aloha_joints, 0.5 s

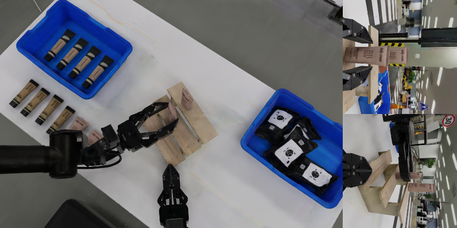R joints 16 -20 16 -98 -9 -9 21, 416 -75 57, 76 63 -19, 64 -77 0, 0. L joints -22 28 -62 -81 30 -23 25, 542 12 120, 91 -41 0, -41 -91 0, 49. Camera 309 -149 1027, 24 17 -96, 58 -81 0
[-0.389, 0.490, -1.085, -1.416, 0.529, -0.394, 0.435, 0.48, 0.286, -0.357, 0.278, -1.706, -0.165, -0.154, 0.365, 0.00]

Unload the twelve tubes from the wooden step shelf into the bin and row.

[-0.395, 0.524, -1.081, -1.499, 0.541, -0.342, 0.457, 0.25, 0.289, -0.360, 0.279, -1.705, -0.164, -0.137, 0.363, 0.00]
